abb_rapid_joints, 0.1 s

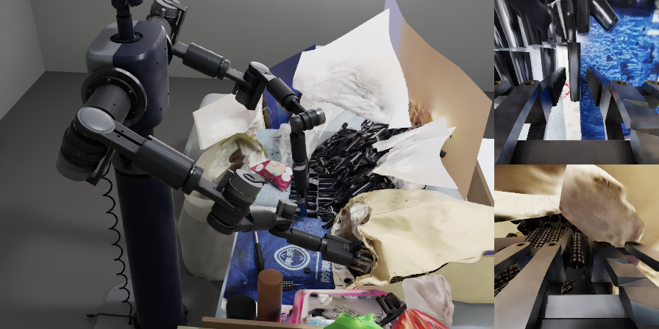R joints -29 85 -17 -55 -15 54 116, 772 -219 63, 95 1 -31, 1 -100 -1, 13. L joints 21 96 -5 -49 117 -77 127, 530 64 27, 13 -1 -99, -7 -100 0, 33. Camera 502 -1497 1273, -9 82 -56, 99 11 0
T_ROB_R: MoveAbsJ [-29.2,84.7,-16.9,-55.2,-15.0,54.0,116.4], vmax, fine, tool0;
T_ROB_R: g_MoveTo 12.8;
T_ROB_L: MoveAbsJ [21.2,96.3,-5.4,-49.0,117.0,-77.3,127.4], vmax, fine, tool0;
T_ROB_L: g_MoveTo 32.8;

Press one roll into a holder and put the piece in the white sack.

T_ROB_R: MoveAbsJ [-29.2,84.6,-16.9,-55.3,-15.0,54.0,116.4], vmax, fine, tool0;
T_ROB_R: g_MoveTo 12.1;
T_ROB_L: MoveAbsJ [20.9,96.6,-5.0,-49.0,117.2,-77.2,126.4], vmax, fine, tool0;
T_ROB_L: g_MoveTo 32.6;
